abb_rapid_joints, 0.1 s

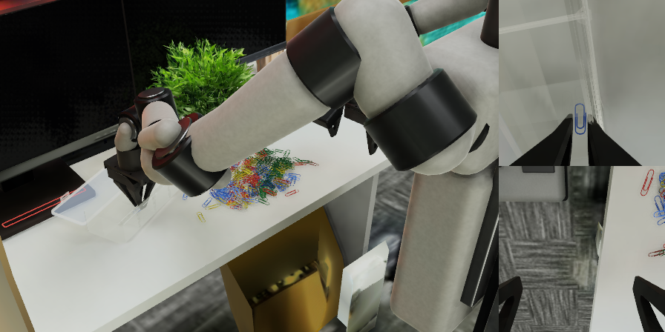R joints -54 72 -75 -141 -6 57 -58, 297 -178 144, -3 1 -100, 100 0 -3, 89. L joints -42 21 -47 -70 -32 39 -75, 539 154 39, -3 0 -100, -99 -15 2, 12. Camera -270 646 773, 59 -57 -58, -70 -72 0
T_ROB_R: MoveAbsJ [-54.1,72.4,-75.1,-140.9,-6.1,57.4,-58.2], vmax, fine, tool0;
T_ROB_R: g_MoveTo 89.4;
T_ROB_L: MoveAbsJ [-41.9,20.5,-47.5,-70.0,-32.0,39.4,-75.3], vmax, fine, tool0;
T_ROB_L: g_MoveTo 11.8;

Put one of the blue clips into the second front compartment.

T_ROB_L: MoveAbsJ [-42.4,21.2,-47.3,-71.1,-31.8,39.4,-75.2], vmax, fine, tool0;
T_ROB_L: g_MoveTo 22.7;
